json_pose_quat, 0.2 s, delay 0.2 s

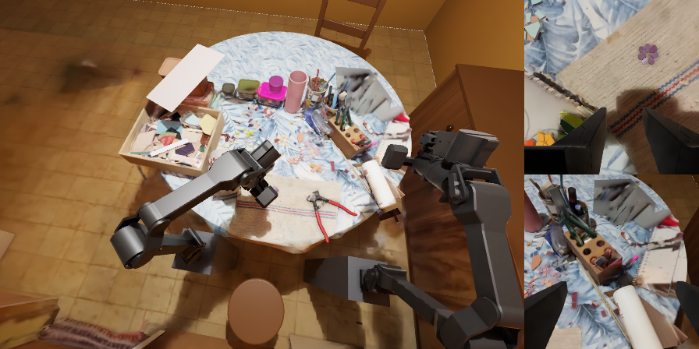R 354 -296 290, 77 5 -64, 4 -100 -3, 86. L 238 133 160, 28 -8 -96, -61 -78 -11, 28. Camera -7 71 815, 39 6 -92, 16 -99 1
{"right": {"position": [0.354, -0.296, 0.290], "rotation": [0.020, -0.905, -0.012, -0.426], "gripper": 0.086}, "left": {"position": [0.238, 0.133, 0.160], "rotation": [0.009, -0.933, 0.330, -0.145], "gripper": 0.028}}

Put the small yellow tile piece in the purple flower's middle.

{"left": {"position": [0.216, 0.098, 0.070], "rotation": [0.009, -0.896, 0.444, -0.022], "gripper": 0.024}}
